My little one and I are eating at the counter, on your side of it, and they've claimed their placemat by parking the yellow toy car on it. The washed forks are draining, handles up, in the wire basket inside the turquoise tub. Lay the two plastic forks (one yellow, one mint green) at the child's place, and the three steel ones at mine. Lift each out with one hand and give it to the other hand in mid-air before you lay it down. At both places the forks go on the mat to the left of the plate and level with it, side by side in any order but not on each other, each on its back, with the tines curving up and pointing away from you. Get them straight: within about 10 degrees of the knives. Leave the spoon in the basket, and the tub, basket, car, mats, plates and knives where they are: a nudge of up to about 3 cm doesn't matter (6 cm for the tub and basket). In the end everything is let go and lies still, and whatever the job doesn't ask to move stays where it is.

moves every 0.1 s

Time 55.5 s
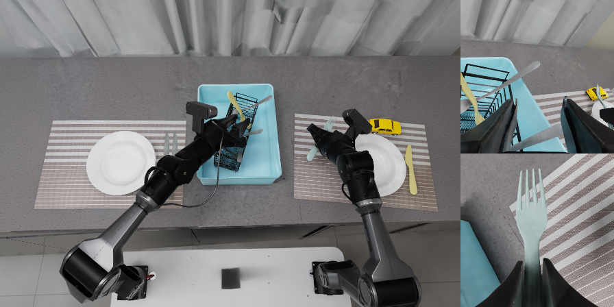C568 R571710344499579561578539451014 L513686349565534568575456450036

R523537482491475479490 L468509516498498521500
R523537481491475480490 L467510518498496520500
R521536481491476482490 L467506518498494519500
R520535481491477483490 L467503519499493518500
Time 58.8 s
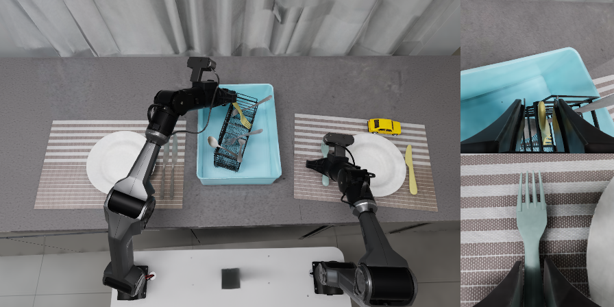C568 R582737337504585552599503488020 L507703379561563548579454460020

R497507495496502503508 L504476493504501497478
R497507495496502503500 L504477493504501498483
R498503495496502503500 L503479493504501498495
R499498495496502503500 L502481493503501498495
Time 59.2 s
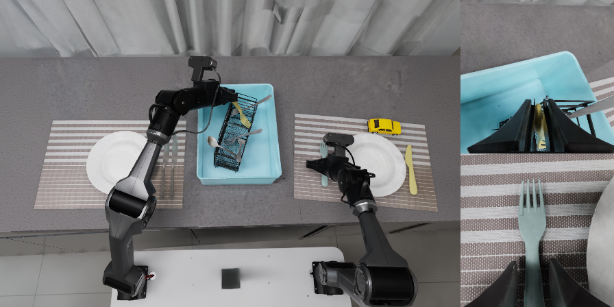C568 R582737337504585552599503488025 L508703379561562549579454459006

R501488493496502503500 L501480491503501499495
R503478492497501503500 L500479491503501499495
R498472491499502507500 L498477491504501498495
R491471490501504510500 L496474491504501498495
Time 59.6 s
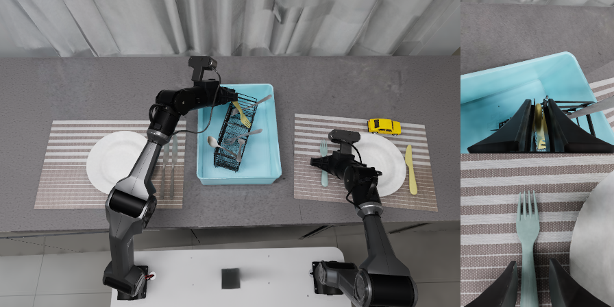C568 R583729336503585553599504488025 L508703379561562549579454460006

R477474491504507517500 L492465492505501498495
R466477493507509522500 L489456491506501497495
R458478495510511528500 L485442489507500496495
R453479497510511531500 L483434488508499495495
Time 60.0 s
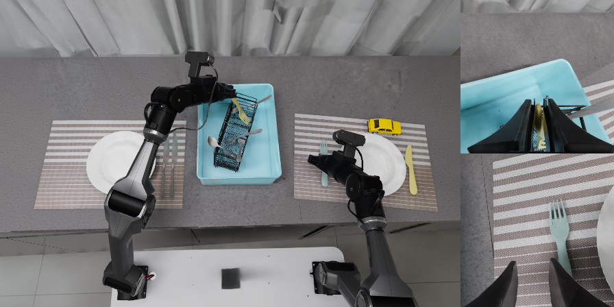C568 R574720335492577563595525482025 L506696380562560551578454458006

R452478499510511533505 L482425483509498493495
R453476501509511534505 L481420480510497492495
R455475501508511535500 L480417477512496491495
R457474502507510535500 L480415475514496490495
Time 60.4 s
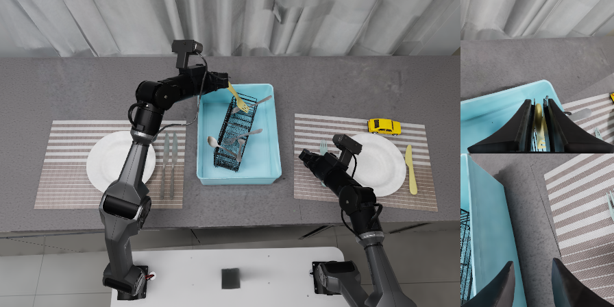C568 R560711334476563573580556478029 L502678378564551557577451458006

R458472503505509536500 L491420474518498490495
R459471503504509536500 L501425473522499491495
R461471503502508537505 L516436471527501493495
R463471502500507537505 L527448468531502495495
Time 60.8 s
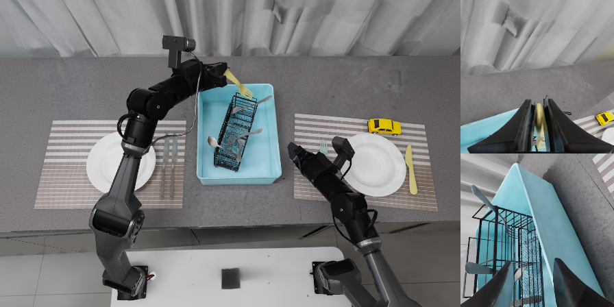C568 R549703335464549579557579477032 L502663374565538566575455452006

R464472502498506536500 L529461464532502498495
R464472502497505536500 L523468462533500500495
R464472502496505536500 L512474459533497502495
R465472503495505536500 L504478458533494503496
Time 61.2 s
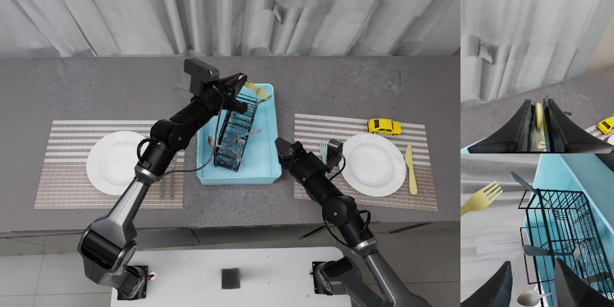C568 R535692334451532581519595474034 L514661363567517573574477437006

R464474504493504535500 L494483455533492505495
R464475504491503534500 L487487453532490506495
R463478503489503533500 L478492451532489508495
R461480501488502532500 L472496450533487511495
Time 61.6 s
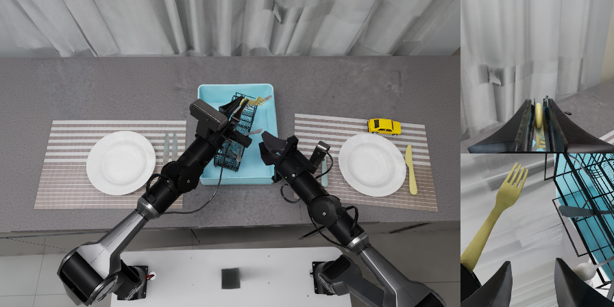C568 R524684334445519581483593467034 L513664348560499580580503440006

R461483500487502530500 L466499450531487511495
R462486498487501529500 L462502452530487512496
R469491498489500521500 L467500462525489509496
R475495497491499516500 L475497470520492508496
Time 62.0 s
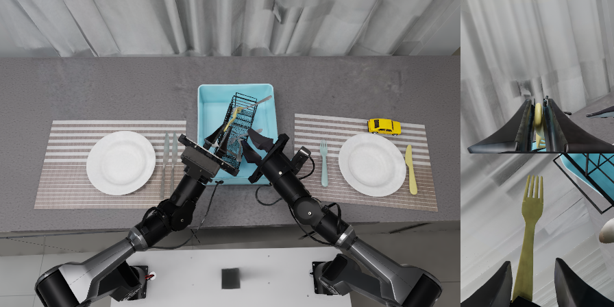C568 R514679333443512581456579457034 L503668334551485585585526454006

R483498498495498508500 L486493481514496505496
R488500498497498504500 L493491488509498503496
R491501499498497501500 L498491492507500502496
R492501498499497500500 L500492493506501503496
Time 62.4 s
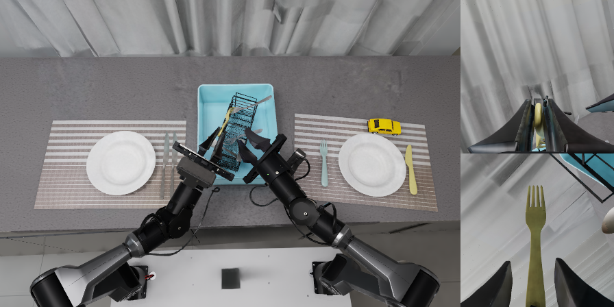C568 R512679333443511582451575456034 L501668332548481586586530458006

R492501498499497499500 L501493493505501503496
R492501498499497499500 L502493493505501503496
R492501498499496499500 L502493493505501503496
R492501498499496499500 L502493493506502503496
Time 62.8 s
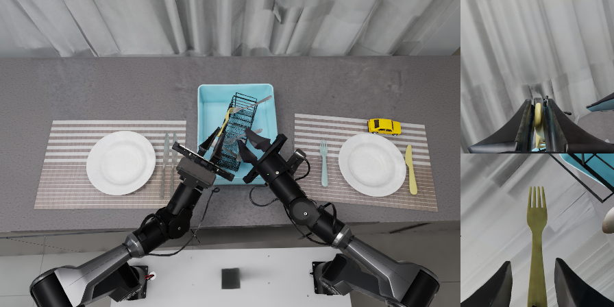C568 R512679333444511582450575456034 L501668332548481586586530459006

R492501498499496499500 L502493493506502503496
R492501498499496499500 L502493494506501503496
R492501498499496499500 L502493494506501503496
R491502498499496499500 L501492494506501503496
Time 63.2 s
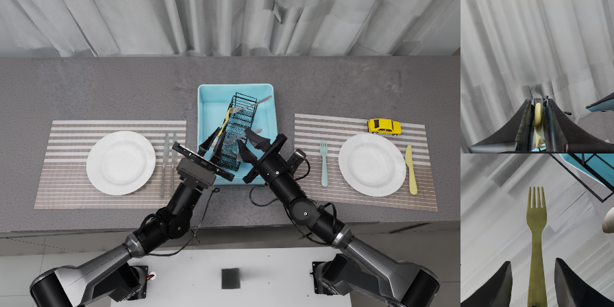C568 R512679333444511582450575456034 L501668332548481586586530459006

R491501498499496499500 L501493494505501503496
R492501498499496498500 L502493494505502503496
R489500503500496499500 L502493494506502503496
R487498507501496499500 L502494495505501503496
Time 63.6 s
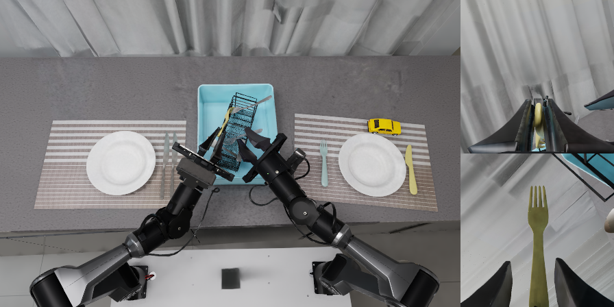C568 R512678334444510582450575456034 L501668332548481586586530459006

R482498515501496501500 L503494495505502503496
R479497520501495501500 L503495496506501503496
R478499522500495501500 L503496497505501503496
R479501521500495500500 L503496497505501503496
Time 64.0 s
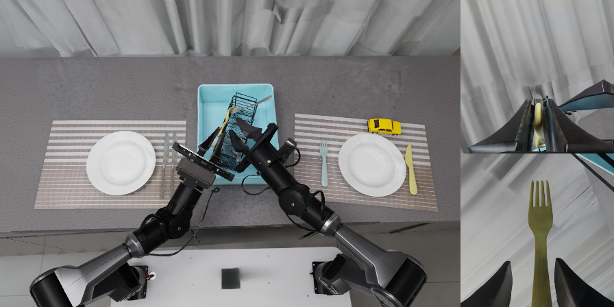C568 R507678340441508581450575456034 L500668332548480586586530459006

R483500519500497500500 L504497497505502503496
R486498518 L504497498505502503496
R490496514 L504498499505501504496
R493495511 L504499499505501504496
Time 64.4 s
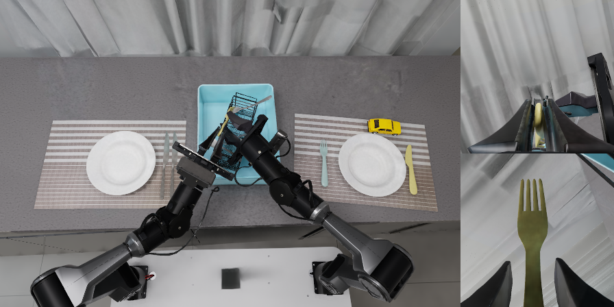C568 R501679346439509579452575454034 L501668332548480585586529458006

R497494507501500501467 L504498498506501504496
R500494504501500501467 L503497497506501504496
R501493502501500501482 L503496497506501504496
R501494502501500501489 L502495497505501504496
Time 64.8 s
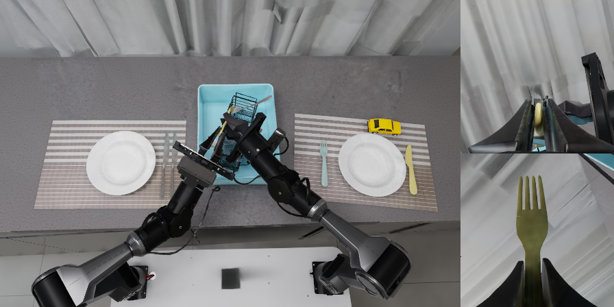C568 R501679347439509579452574454013 L501668333548480585586529458006

R501494501501500501489 L502496496505501504496
R501494501501500501489 L503496496505501504496
R501494501 L503496496505501504496
R501494501 L503496496505501504496
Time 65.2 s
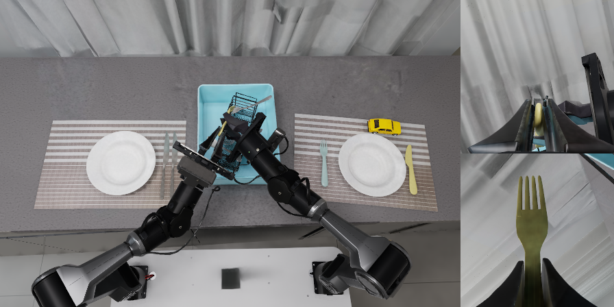C568 R501679347439509579451574454013 L501668333548480585586529458006

R501494501 L503496496505501503496
R501494501 L503496496505501503496
R502494501 L503496496505501503496
R501494501 L502496497505501504496
R501494501 L502496497505501504496
R501494501 L503496496505501504496
R501494501 L503496496505501504496
R501494501 L503496496505501504496
R501494501 L503496496505501504496
R502495501 L503496496505501504496
R502495501 L503496496505501504496
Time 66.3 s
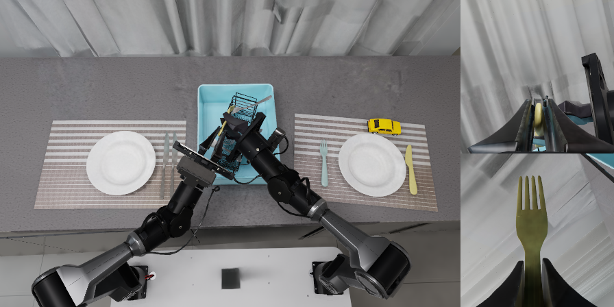C568 R500679347439509579452575454013 L501668333548480585586529458006

R502495502 L503497497505501504536
R502496502 L503497497505501504536
R503497504 L502497494505502504525
R503498504501501501490 L501498491505502504506
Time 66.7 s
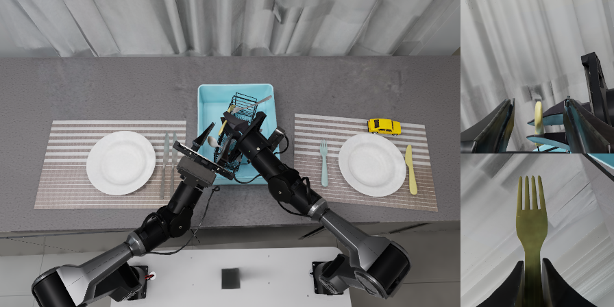C568 R501679347439509579452575454013 L501669333548480585586529458040

R503499505 L498500485505502504500
R503499505500502500490 L495501478506502504500
R509495505502502496490 L491500475506503503500
R514491504504501492490 L488500474506503503500
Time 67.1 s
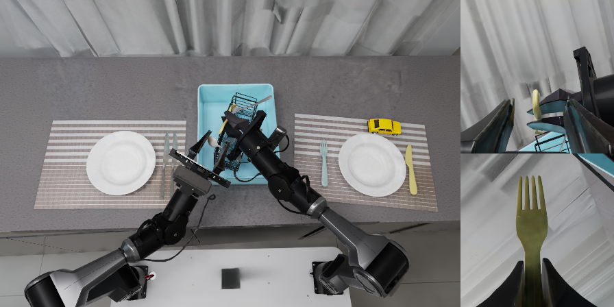C568 R502680349440511579454576455013 L498671328549481585585530457040

R523485500507499483490 L484499481504503502500
R530478495510498477490 L482498487502502502500
R536478491512497471490 L479499495500502502500
R538482490512498468490 L476501501497502502500
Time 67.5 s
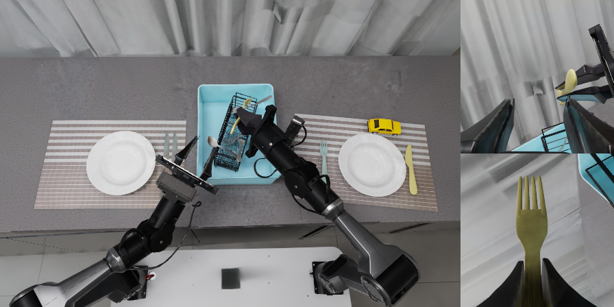C568 R511676348441519579477589462013 L490670325549481585586527457040

R540492490511498465490 L474505504495501502500
R541499491509499465490 L475507504494501504500
R542508492508499464490 L474511504492499505500
R543513493506499465490 L473514505490498505500
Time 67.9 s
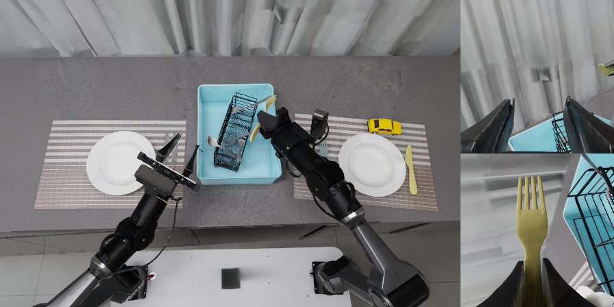C568 R525677346450533580516594471013 L480672327547489587587521455040

R543520494504498464490 L472516506488496505496
R543526495502498464490 L470516506487495505500
R544533495499497464490 L468515506486492505500
R545539495497497464490 L466514507486490504500
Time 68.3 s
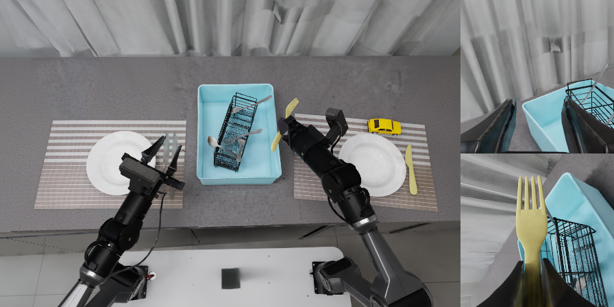C568 R540684344464548580554581476013 L469678329541506591589516458037

R545546495495496464490 L465514508485488504500
R545550494493495465490 L464514508484486503500
R544554493491494466490 L462513508485484503500
R544557491489493466490 L459511508485481502500
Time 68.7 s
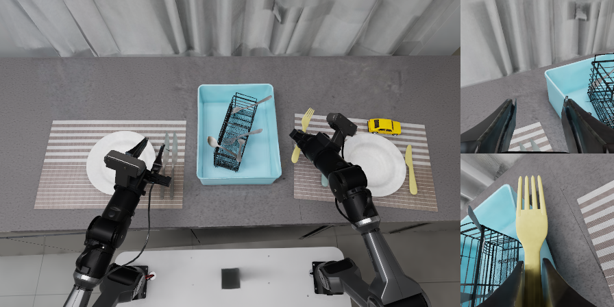C568 R555699342482563575582552476013 L457683330528525593595509469037

R543561489486491467490 L457507509487480502500
R542565487484490468490 L457505510488480502500
R538566485483490472490 L460504511489481503500
R536567483482490474490 L462503511490482503500
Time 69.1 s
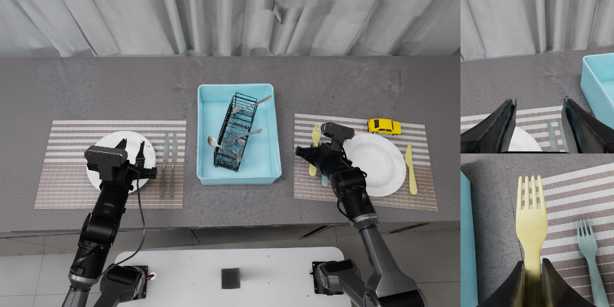C568 R568716339499576565597517482013 L444682331508536593599504489037

R527554485484492481490 L469502510493485503500
R519542487488493487490 L475501508495488504500
R510526492492496494490 L483502507497492505500
R505517494494499497490 L489500506499496505500
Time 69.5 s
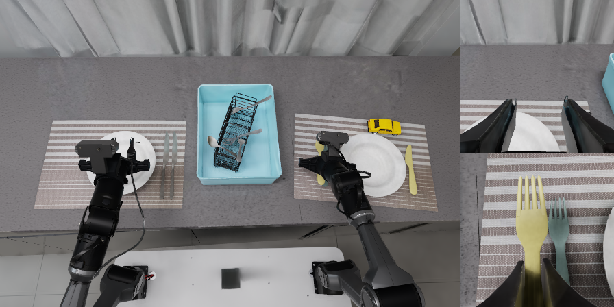C568 R574726336506581559599501490013 L439683332498542591600502501037

R503513496495501499490 L492501505499498506500
R502512496495501500490 L494501505500499506500
R501512496495501501490 L494501505500499506500
R501512496496502501490 L494501505500499506500
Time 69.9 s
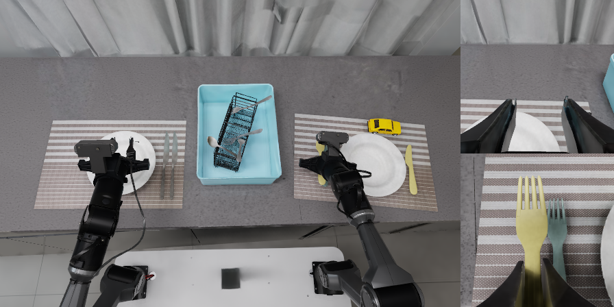C568 R575726336506581559600499490013 L438683332498542591600501502037

R500512496496502501490 L494501505500499506500
R500512495496502501490 L494501505500499506500
R500512495495502501490 L494501505500499506500
R500512495495502501490 L495501504500499505500
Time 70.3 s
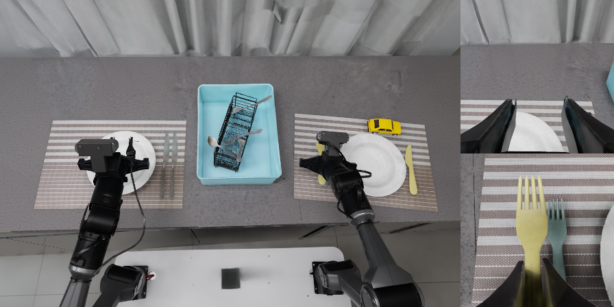C568 R575726336506581559600499490013 L438683333497543590600503502037

R500512495495502501490 L496500503500499503500
R500512495495502501490 L498499501
R500512495495502501490
R499512495495502501490
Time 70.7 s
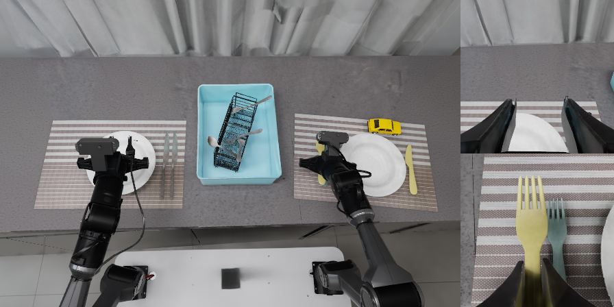C568 R575727336506581558599499490013 L437683334495543590600506502037

R500510495496501501490
R500507495497501501490
R500506496
R500506496
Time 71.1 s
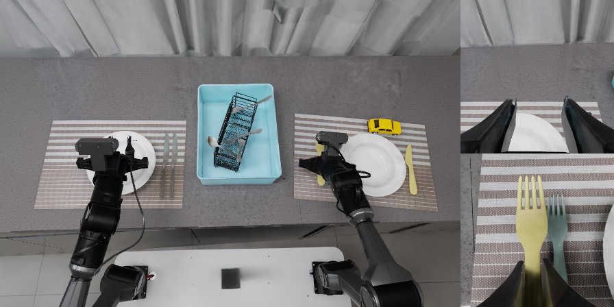C568 R575728336506582557599500489013 L437683334495542590600506503037

R500505496
R500505496
R500505496
R500505497
R500505497
R500505496
R500505496
R498509499 L504500501499501499500
R497513502 L509500502499502497500
R494520507 L521501504497504493500
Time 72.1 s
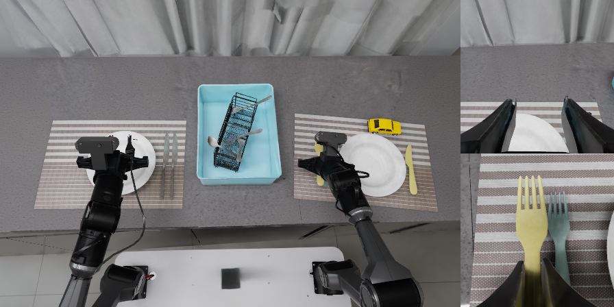C568 R574730336506582556599500489013 L438683334496543590600506502037

R492525510498501501490 L532502504495506489500
R493524507 L540502504493507485500
R496521503 L543502504492508484500
R498516500 L545501503492508484500
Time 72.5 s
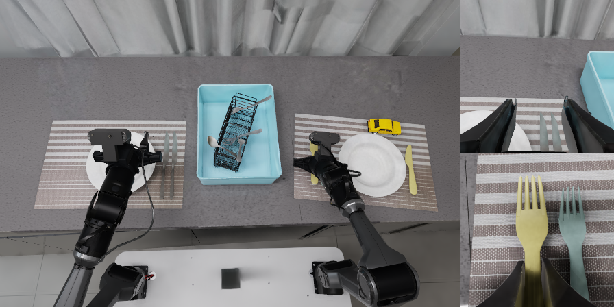C568 R572736339506583555599500488013 L448683336506548587600494496037

R499512499 L546501502492508484500
R500508498 L546500502492507484500
R500506498 L546500501491507485500
R500505498 L546498501491507485500
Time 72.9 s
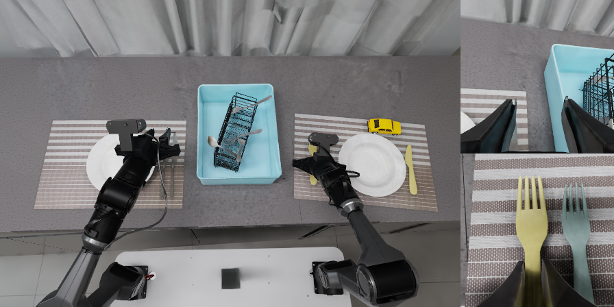C568 R572738339506583556599501488013 L463684339521555581597476490037

R500505497 L546497500491507485500
R500504497499501500514 L544497499491507485500
R500503497499501500512 L542496498491506485500
R500502497499501500508 L533495497493505488500
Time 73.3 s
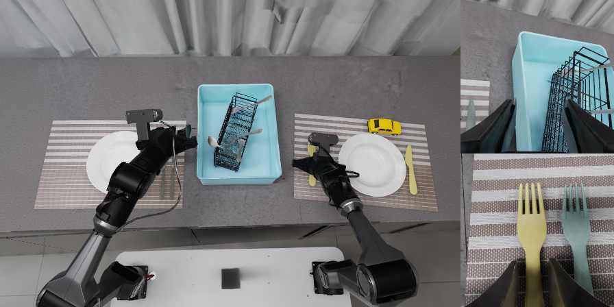C568 R572738339507583556599501488024 L476685342533559574592463488037

R500502497 L526494496495504490500
R502498497 L516493494498503493500
R503493496 L510493493499502494500
R505480495 L507493493500502495500
